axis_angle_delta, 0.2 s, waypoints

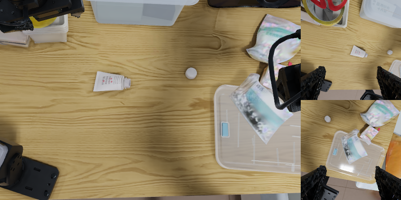R 277 -231 247, 29 9 -95, 54 -84 9, 78. L 253 199 234, 24 -9 -97, 51 -83 20, 82. Camera -2 -1 707, 34 0 -94, 30 -95 11

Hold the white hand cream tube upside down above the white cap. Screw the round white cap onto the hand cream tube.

right position: 1.5 4.2 -5.0; rotation: -0.24 0.23 0.94 18.0; gripper: 7.3
left position: -0.3 -3.3 -4.5; rotation: -0.47 0.37 0.81 20.8; gripper: 8.1
